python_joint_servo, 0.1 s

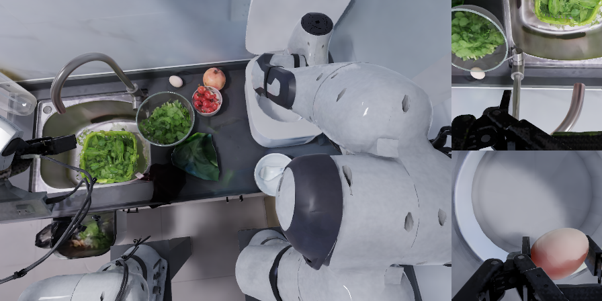R joints -15 11 3 -131 -2 146 9, 537 -330 129, 6 -1 -100, 36 93 1, 52. L joints -2 -64 13 -161 9 125 0, 343 276 386, 45 -2 -89, -1 100 -3, 88. Camera 150 -88 913, 24 -3 -97, -11 -99 0
right.servo_j([-0.265, 0.187, 0.060, -2.289, -0.035, 2.542, 0.157])
right.gripper.move(0.052)
left.servo_j([-0.042, -1.113, 0.227, -2.816, 0.153, 2.179, 0.000])
left.gripper.move(0.088)

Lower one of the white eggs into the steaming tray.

right.servo_j([-0.260, 0.308, 0.051, -2.272, -0.060, 2.649, 0.175])
right.gripper.move(0.042)
